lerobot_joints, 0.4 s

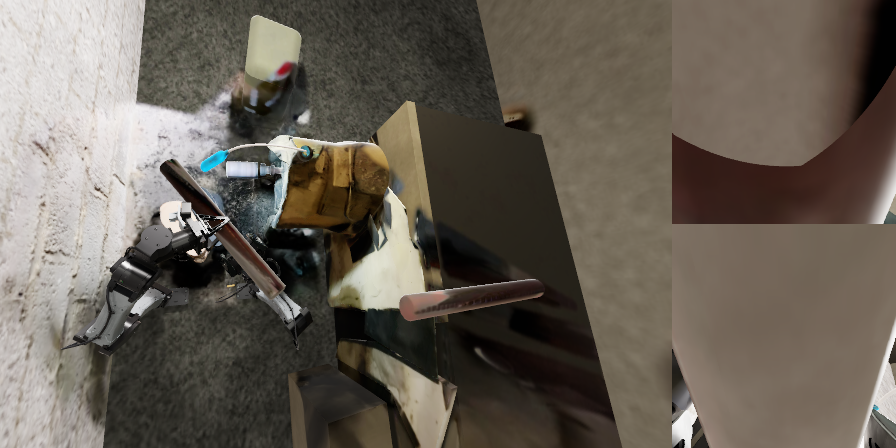R joints 38 45 34 78 -9 -2, 125 -70 545, 21 35 91, 63 -77 15, 85. L joints -34 69 110 -54 29 -100, 192 -34 526, 43 -88 -20, 34 -4 94, 55. Camera 13 -28 1336, 21 -40 -89, -8 -92 39
{"right_j1.pos": 37.6, "right_j2.pos": 44.7, "right_j3.pos": 34.2, "right_j4.pos": 78.2, "right_j5.pos": -9.0, "right_j6.pos": -1.5, "right_grip.pos": 87, "left_j1.pos": -33.8, "left_j2.pos": 69.3, "left_j3.pos": 110.4, "left_j4.pos": -53.9, "left_j5.pos": 29.3, "left_j6.pos": -100.2, "left_grip.pos": 56}

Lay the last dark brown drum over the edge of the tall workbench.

{"right_j1.pos": 37.8, "right_j2.pos": 44.2, "right_j3.pos": 36.1, "right_j4.pos": 76.6, "right_j5.pos": -8.0, "right_j6.pos": -2.6, "right_grip.pos": 87, "left_j1.pos": -33.6, "left_j2.pos": 69.5, "left_j3.pos": 110.4, "left_j4.pos": -53.9, "left_j5.pos": 29.3, "left_j6.pos": -100.2, "left_grip.pos": 15}
